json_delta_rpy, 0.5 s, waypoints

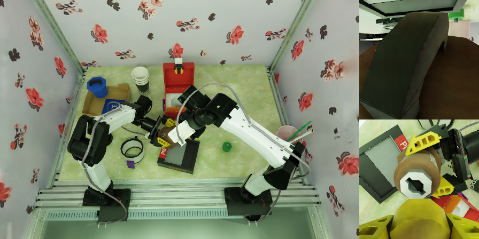R 207 -30 268, 19 39 -90, 65 63 41, 44. L 228 21 157, -38 -89 -27, 92 -40 1, 78. Camera -158 -15 985, 49 0 -87, -1 -100 -1

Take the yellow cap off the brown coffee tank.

{"right": {"position": {"x": 75.7, "y": -107.4, "z": -110.9}, "rotation": {"roll": -19.3, "pitch": 9.4, "yaw": -13.2}, "grip": 0.00}, "left": {"rotation": {"roll": 0.1, "pitch": -0.1, "yaw": -0.1}, "grip": 0.39}}
